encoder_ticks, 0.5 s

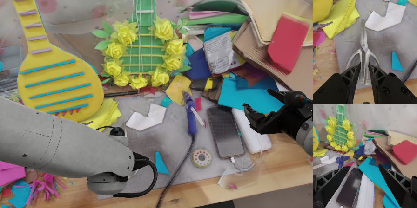R joints -120 -79 124 -134 -5 48 51, 356 -296 166, 77 23 -59, 28 -96 -1, 82. L joints 162 74 -122 -123 -161 -14 37, 292 77 41, 21 -3 -98, -18 -98 -1, 22. Camera 110 16 824, 39 -7 -92, -19 -98 0
688,1147,3459,525,1997,2594,2634,82,3888,2893,664,649,214,1893,2471,22

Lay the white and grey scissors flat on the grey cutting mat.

688,1147,3459,525,1997,2594,2634,82,3987,3067,483,878,119,1964,2581,0
